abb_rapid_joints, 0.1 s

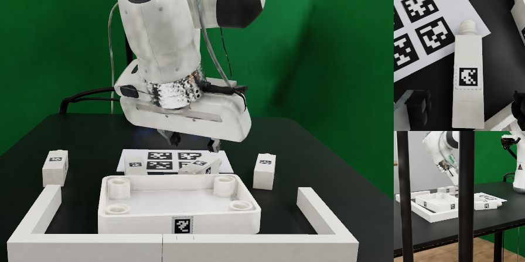R joints -2 26 -4 -127 18 122 57, 430 -10 78, -47 30 -83, 55 84 -1, 58. Camera 1151 -107 276, -96 14 -24, 13 99 3
MoveAbsJ [-2.2,25.9,-4.0,-126.7,17.7,122.2,56.6], vmax, fine, tool0;
g_MoveTo 58.2;

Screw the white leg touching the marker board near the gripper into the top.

MoveAbsJ [-2.4,26.6,-3.8,-127.7,18.8,124.9,55.7], vmax, fine, tool0;
